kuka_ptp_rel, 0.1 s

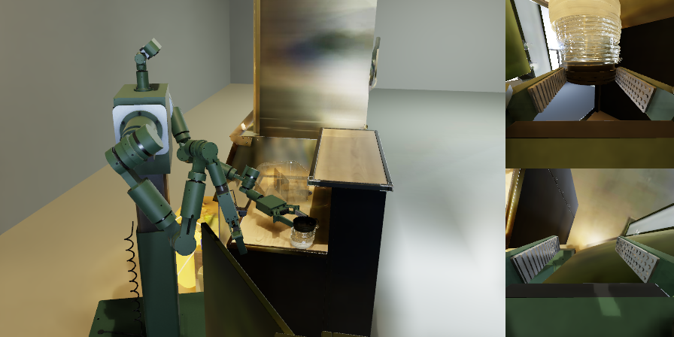R joints 123 -85 72 133 17 -147 -150, 316 -442 165, 28 -2 -96, 0 -100 2, 85. L joints -111 -120 101 -42 -91 29 -60, 581 -150 93, 54 -84 -7, 84 54 0, 77. Camera 174 -1706 900, 13 93 -34, 99 -14 0

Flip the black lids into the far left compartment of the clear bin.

L: PTP_REL {A1 1.63, A2 0.93, A3 3.82, A4 -4.00, A5 2.60, A6 -1.78, A7 -5.39}
L: GRIP(67.5)
